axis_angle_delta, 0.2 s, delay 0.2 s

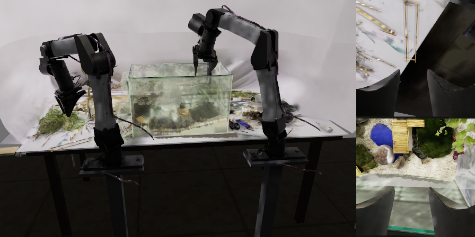R 284 -61 263, 41 11 -91, -4 -99 -14, 52. L 171 498 148, 5 -21 -98, -85 -52 7, 42. Camera -911 157 578, 91 -9 -40, -10 -100 0

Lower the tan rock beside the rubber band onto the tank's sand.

right position: -0.9 -0.5 2.7; rotation: 0.63 -0.71 0.31 4.1; gripper: 5.3
left gripper: 4.2
